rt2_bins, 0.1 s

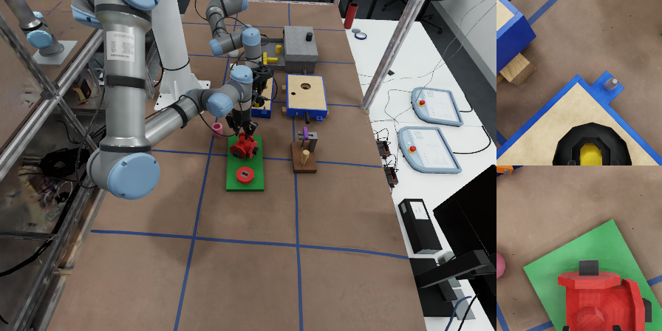R 355 -381 130, 1 0 -100, 92 -39 1, 42. L 407 -79 85, 12 -12 -99, -74 -67 0, 35. Camera 421 -1147 986, -3 58 -82, 100 6 1

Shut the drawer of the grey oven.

0 128 128 128 128 128 128 132 128 128 128 128 128 128 155
